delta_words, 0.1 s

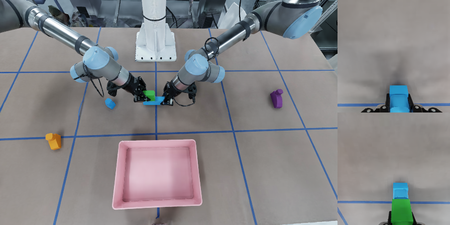R -76 641 382, 53 85 2, -4 0 100, 32. L 1 687 385, -42 91 -1, 4 0 -100, 31. Camera 707, 4 91 42, 100 -5 0

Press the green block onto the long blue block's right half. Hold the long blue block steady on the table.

R left 3 down 8 away 1 tipaway 0 close 31 L right 0 close 31
